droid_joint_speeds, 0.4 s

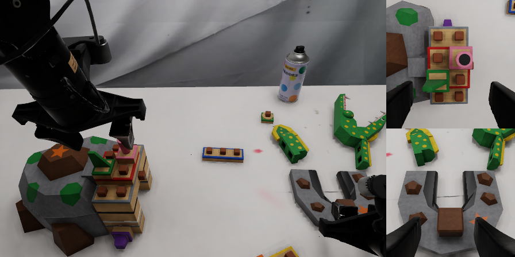R joints 32 78 -2 50 -39 -17, 251 -268 63, 78 -5 -62, -9 -100 -3, 52. L joints -32 91 -76 3 68 -30, 296 135 205, 24 -4 -97, -4 -100 4, 75. Camera 27 -15 471, 73 4 -68, 0 -100 -5

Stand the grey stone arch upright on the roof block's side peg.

[0.01, 0.01, 0.01, -0.01, -0.02, 0.02, 0.48, 0.00, 0.00, 0.00, 0.00, 0.00, 0.00, 0.25]
